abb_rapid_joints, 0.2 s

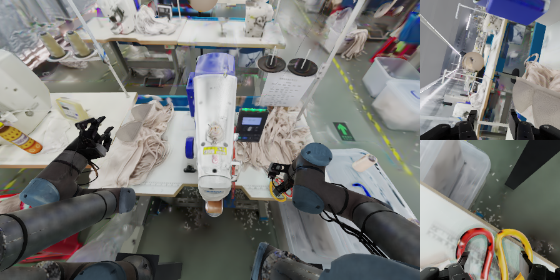R joints 68 -96 145 -139 -90 -53, 341 -292 22, 0 0 -100, -52 85 0, 66. L joints 94 -86 148 -231 -96 -100, 483 438 288, 98 -3 -19, -19 -20 -96, 44. Camera 77 -1 754, 59 5 -81, 4 -100 -3
T_ROB_R: MoveAbsJ [68.3,-95.5,144.9,-139.1,-90.2,-52.5], vmax, fine, tool0;
T_ROB_R: g_MoveTo 65.7;
T_ROB_L: MoveAbsJ [93.7,-86.1,148.3,-231.2,-95.9,-100.1], vmax, fine, tool0;
T_ROB_L: g_MoveTo 44.1;

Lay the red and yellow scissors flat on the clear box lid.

T_ROB_R: g_MoveTo 43.6;
T_ROB_L: g_MoveTo 43.7;
